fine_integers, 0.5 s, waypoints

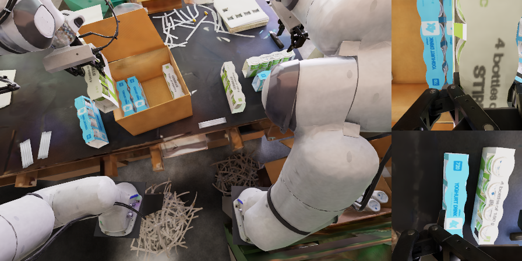R 663 -406 272, 5 1 -100, 93 37 5, 88. L 455 360 310, 0 0 -100, -42 91 0, 52. Camera 43 -70 825, 35 5 -94, 4 -100 -4
66313,-40572,27196,17502,25729,581,8790,45496,36021,31038,-6669,30656,-49,5221

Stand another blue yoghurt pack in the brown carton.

65473,-43074,25896,18239,25632,0,8840,45428,36003,31070,-6672,30680,-48,1333
